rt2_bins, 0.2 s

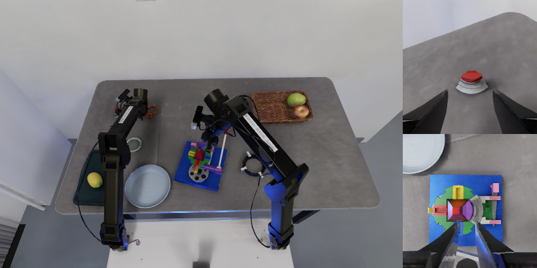R 316 -34 262, 13 40 -91, 96 -28 1, 17. L 600 381 95, 43 73 -53, 86 -51 0, 45. Camera -121 -34 986, 53 2 -85, -1 -100 -3

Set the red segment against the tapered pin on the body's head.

0 128 128 128 128 128 128 204 135 139 121 128 127 130 120
